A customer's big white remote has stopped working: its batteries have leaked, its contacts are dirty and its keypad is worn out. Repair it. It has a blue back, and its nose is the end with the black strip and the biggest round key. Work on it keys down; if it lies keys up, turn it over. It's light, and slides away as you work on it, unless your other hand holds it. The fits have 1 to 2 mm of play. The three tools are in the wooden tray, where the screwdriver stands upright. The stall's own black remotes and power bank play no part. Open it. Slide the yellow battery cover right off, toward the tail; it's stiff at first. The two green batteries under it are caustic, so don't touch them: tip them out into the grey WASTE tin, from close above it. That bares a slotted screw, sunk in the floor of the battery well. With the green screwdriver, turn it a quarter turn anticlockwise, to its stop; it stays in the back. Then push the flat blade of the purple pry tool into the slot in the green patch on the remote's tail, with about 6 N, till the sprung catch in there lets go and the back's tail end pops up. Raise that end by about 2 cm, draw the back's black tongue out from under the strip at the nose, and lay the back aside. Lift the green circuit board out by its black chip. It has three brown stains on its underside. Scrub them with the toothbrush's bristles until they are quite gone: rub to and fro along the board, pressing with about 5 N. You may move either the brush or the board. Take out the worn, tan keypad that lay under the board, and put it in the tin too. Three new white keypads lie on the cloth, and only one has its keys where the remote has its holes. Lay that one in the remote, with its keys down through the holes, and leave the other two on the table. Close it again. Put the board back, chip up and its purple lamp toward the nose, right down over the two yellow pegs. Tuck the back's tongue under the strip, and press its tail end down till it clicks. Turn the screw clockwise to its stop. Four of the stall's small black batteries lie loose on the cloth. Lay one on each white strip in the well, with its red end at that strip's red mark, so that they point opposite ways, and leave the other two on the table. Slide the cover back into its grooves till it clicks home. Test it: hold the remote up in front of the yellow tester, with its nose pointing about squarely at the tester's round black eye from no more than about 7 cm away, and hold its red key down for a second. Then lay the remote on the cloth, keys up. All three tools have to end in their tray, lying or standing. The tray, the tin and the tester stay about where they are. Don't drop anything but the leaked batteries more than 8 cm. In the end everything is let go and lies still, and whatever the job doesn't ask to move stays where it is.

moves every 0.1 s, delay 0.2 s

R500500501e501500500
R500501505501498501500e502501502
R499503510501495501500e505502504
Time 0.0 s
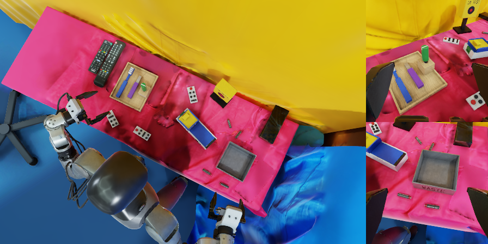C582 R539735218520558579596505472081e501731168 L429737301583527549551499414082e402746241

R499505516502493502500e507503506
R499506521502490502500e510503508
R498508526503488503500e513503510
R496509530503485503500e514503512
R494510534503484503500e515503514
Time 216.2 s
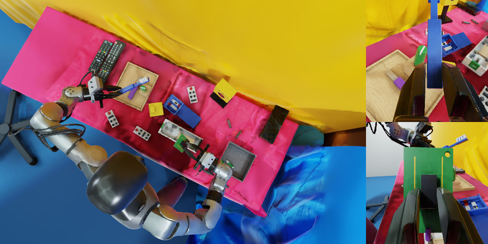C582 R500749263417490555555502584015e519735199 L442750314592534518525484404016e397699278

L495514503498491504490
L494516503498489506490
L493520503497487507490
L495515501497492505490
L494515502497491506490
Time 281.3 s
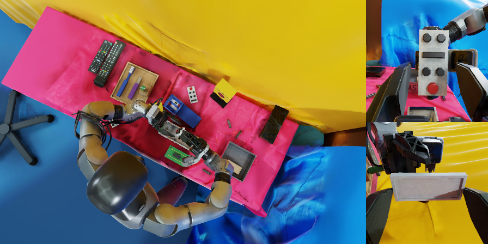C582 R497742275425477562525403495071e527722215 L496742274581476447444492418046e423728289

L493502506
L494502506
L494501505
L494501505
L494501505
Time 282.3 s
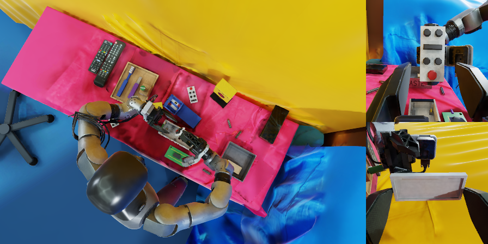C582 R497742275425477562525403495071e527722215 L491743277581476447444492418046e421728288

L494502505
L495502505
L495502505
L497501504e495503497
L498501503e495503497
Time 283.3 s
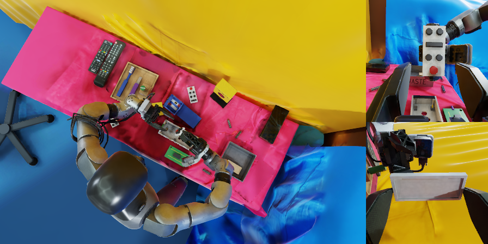C582 R497742275425477562525403495071e527722215 L489743279582475448445492417046e418729287

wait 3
L499483500500500500536
L499465500500500500536
L500451498500500499522
L502448495498501499505
L502465495
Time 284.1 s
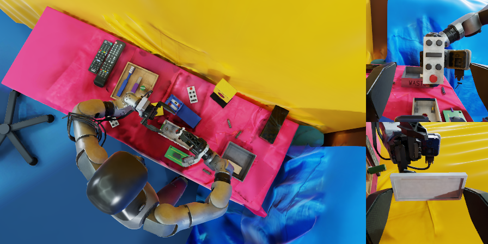C582 R497742275425477562525403495071e527722215 L488737280582477448445492417079e416725288

L502483496
L503495498
L502496500
L502496500
L501496500
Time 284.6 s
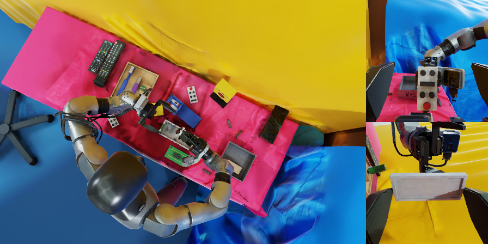C582 R497742275425477562525403495071e527722215 L488727279582477447444491417081e412717290

L501496500
L501496500
L501496501
L501496501
L502496501
L502496501
L502497501
L501496500
L501496501
L501496501
L501496500
L502496501
L501497501
L501496500
L501496501
L501496501
L501496501
L502497501
L502496501
L501497500
L501497500
L501498500
L502500499501501500500e501500501
L504505495504503504500e503498502
L506515491509506509500e505496503
L507527488514508515500e507495504
L507539491519508521500e509493505
L506548496524508525500e511492505
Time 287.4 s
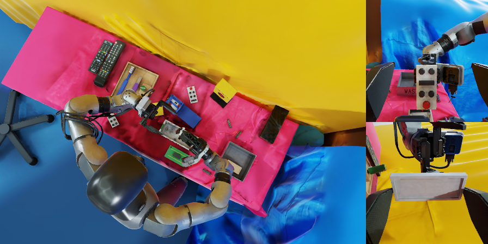C582 R497742275425477562525403495071e527722215 L489729277581485443441493419081e414716290

L503554505529506528500e512490506
L499557518532503529500e512489505
L495556532535499529500e512488505
L493550545537496527500e511488504
L491540554537494524500e510488504
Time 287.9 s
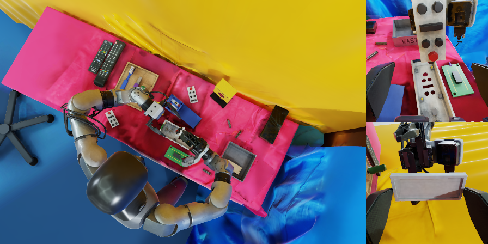C582 R497742275425477562525403495071e527722215 L491749278570538440435502424081e418712293

L490528558536493520500e509488503
L490517556532492516500e508489502
L492509548525493511500e506492501
L495504533517495507500e505495501
L498501517509498503500e503498501
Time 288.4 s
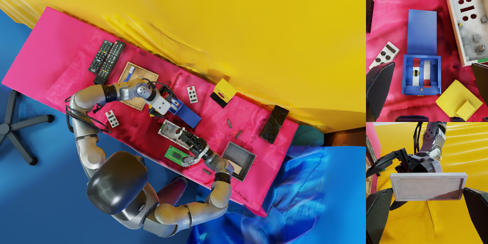C582 R497742275425477562525403495071e527722215 L487763300555580476438521425081e422707294

L501499507504500501500
L502499502
L503498502
L503498501
L503498501
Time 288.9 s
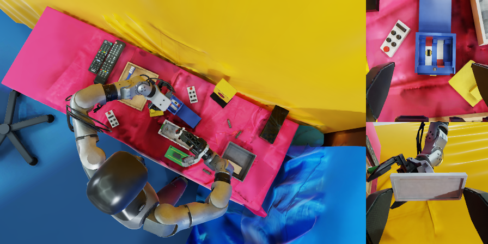C582 R497742275425477562525403495071e527722215 L485764306552585487439526425081e422706294

L503498501
L503498501
L503498500
L503498500
L503498500
L503498500
L503498500
L503498500
L503498500
L502498501
L501499501
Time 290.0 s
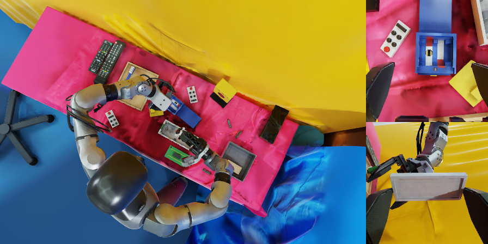C582 R497742275425477562525403495071e527722215 L486764306552585487438526426081e423706294

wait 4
R501505500496499493490
R501510500492499486490
R502513499489498481490
R502513499489498481490
R501514499489498481490
R501514499489499481490
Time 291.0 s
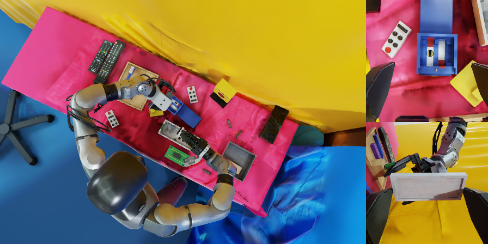C582 R498746275421496562509400504071e529718214 L486764307552585487438526426081e423706294

R502514500489499481490
R503513500489499481490
R503514500489499481490
R504514499489499480490
R504514500489499480490
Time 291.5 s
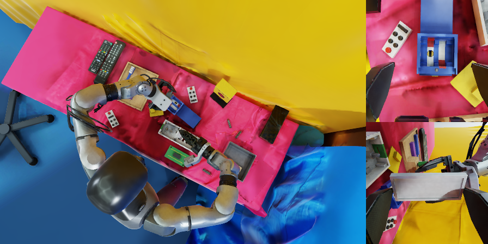C582 R498752274423529556479404521071e531712213 L486764307552584487438526426081e423706294

R504513500489499480490
R504513500489500481490
R505513499488500481490
R505513499489500481490
R505513499489500480490
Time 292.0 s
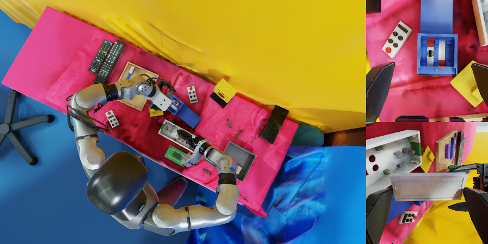C582 R499758273435560546451420535071e531707214 L486764307552584487438526426081e423706294

R503514499489499481490
R503513500489499481490
R503508500493500487490
R503507500494500488490
R504507500493500488490
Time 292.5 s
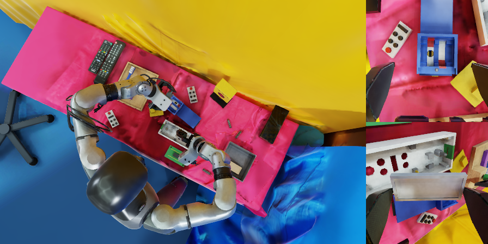C582 R501764272454583533430444544071e531704218 L486764307552584487438526426081e423706294

R504507501493500488490
R504507501494500488490
R504507501494500488490
R503506501495500489490
R503504501495500491490
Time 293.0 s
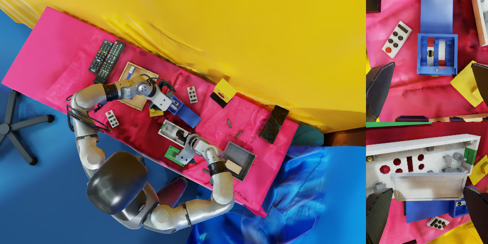C582 R502768272469592524421461548071e529704222 L486764307552584487438526426081e423706294

R503504501496500491490
R503503502496500492490
R504503502497501492490
R504503502497500492490
R504503503497500492490
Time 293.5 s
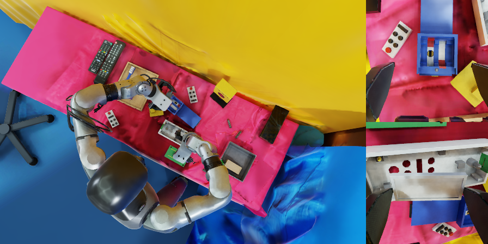C582 R502770271481597516416476549071e527704227 L486764307552584487438526426081e423706294

R503502502497500493490
R504502502497501493490
R504502502497501493490
R504503503497500493490
R504503503497500492490
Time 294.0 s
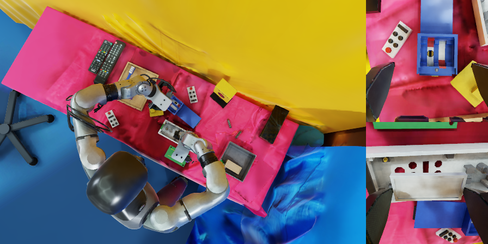C582 R502772271491599510414487549071e526704230 L486764307552584487438526426081e423706294

R505503502497500492490
R504502502497501493490
R504500502499501495490
R503499503
R503498503
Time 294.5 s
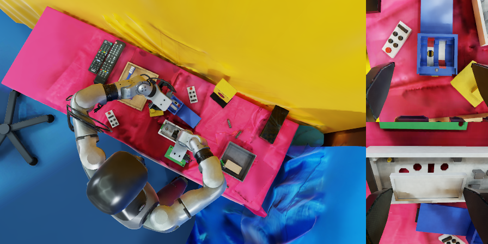C582 R503774270500600505413498548071e523705233 L486764307552584487438526426081e423706294

R503498503
R503498503
R503498503
R503498503
R503498503
R503498503
R503498503
R503498503
R503498503
R502499502
R502499502
R502499502
R502499502
R502499502
R502499502
R502499502
R502499502
R502499502
R502499502
R502499502
R502499502
R502499502
R502501501
R502503501
R502505500
R502507500
R501506499
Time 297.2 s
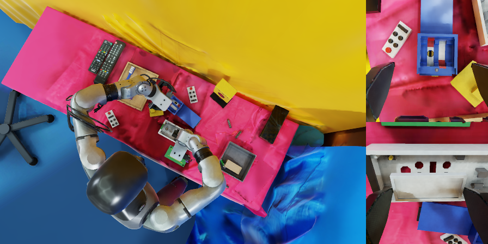C582 R504774271502600505413499549071e523705234 L486764307552584487438526426081e423706294

R501505500
R500505500
R500505500
R500506500
R501506500
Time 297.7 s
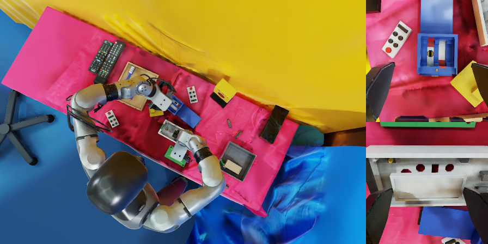C582 R504776271502600505413499549071e523706234 L486764307552584487438526426081e423706294

R501504501
R500504501
R500505500
R500506500
R501506500
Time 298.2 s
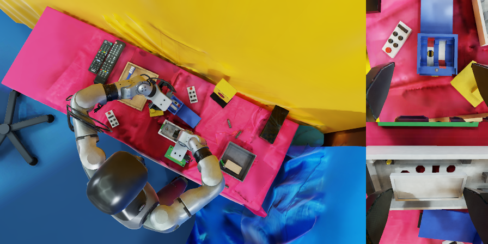C582 R504778271502600505413499549071e522707234 L486764307552584487438526426081e423706294

R500506500
R500504500
R500503500
hold
hold
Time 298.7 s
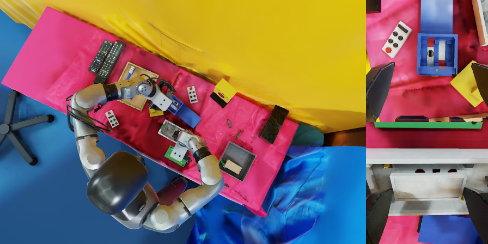C582 R504779271502600505413499549071e522708234 L486764307552584487438526426081e423706294

hold
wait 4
R499500500501501500490
hold
R499501500
R500503500
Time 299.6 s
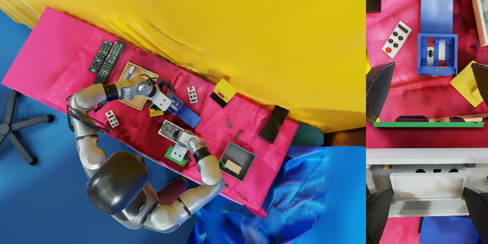C582 R504780271502600506413499550071e522709234 L486764307552584487438526426081e423706294

R500502500
R500503500
R500503500
R501503500
R500503500
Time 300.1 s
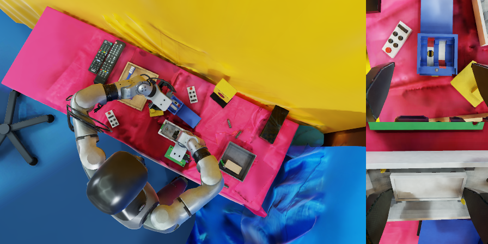C582 R504781271502600506413499550071e522709234 L486764307552584487438526426081e423706294

R500504500
R500503500
hold
R500500500
hold
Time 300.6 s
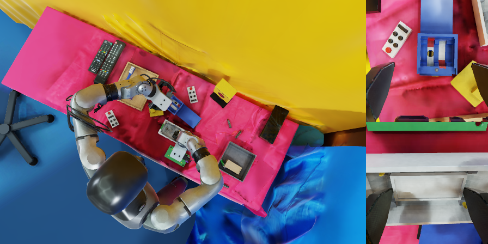C582 R504782271502600506413499550071e522710234 L486764307552584487438526426081e423706294

R500499500
R500498500
hold
hold
R501499500500500500514
R501499500500500500509
R501499500500500500508
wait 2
